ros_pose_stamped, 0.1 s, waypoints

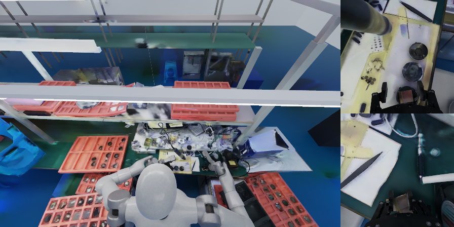R 371 -340 30, 37 23 -90, 49 -87 -2, 25. L 358 -33 47, 22 -61 -76, -94 -33 -1, 56. Camera -56 -49 1276, 65 3 -76, 3 -100 -1
right_pose: {position: {x: 0.3711, y: -0.3397, z: 0.0300}, orientation: {x: -0.943, y: -0.247, z: -0.214, w: 0.068}}
right_gripper: {position: 0.0249}
left_pose: {position: {x: 0.3584, y: -0.0333, z: 0.0474}, orientation: {x: 0.765, y: -0.545, z: 0.284, w: 0.194}}
left_gripper: {position: 0.0562}

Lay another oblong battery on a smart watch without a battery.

right_pose: {position: {x: 0.3590, y: -0.2523, z: 0.0549}, orientation: {x: -0.886, y: -0.392, z: -0.233, w: 0.078}}
right_gripper: {position: 0.0112}
left_pose: {position: {x: 0.3812, y: 0.0867, z: 0.0532}, orientation: {x: 0.770, y: -0.547, z: 0.276, w: 0.178}}
left_gripper: {position: 0.0574}
